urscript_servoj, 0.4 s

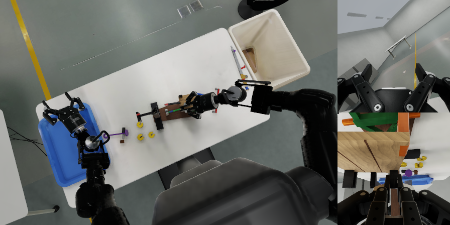R joints 44 -28 -1 70 51 3 -24, 322 -54 115, 14 76 -64, -98 19 2, 13. L joints -31 9 -54 -22 -11 -32 -37, 539 455 228, 94 30 13, 32 -72 -62, 88. Camera 235 51 926, 11 -4 -99, -33 -94 0
servoj([0.7695, -0.4854, -0.0114, 1.2230, 0.8915, 0.0487, -0.4234]) # right
rq_move(218) # right
servoj([-0.5364, 0.1652, -0.9416, -0.3847, -0.1868, -0.5603, -0.6379]) # left
rq_move(0) # left

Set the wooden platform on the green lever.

servoj([0.7816, -0.4150, -0.0340, 1.1688, 0.8359, 0.1180, -0.4762]) # right
rq_move(255) # right
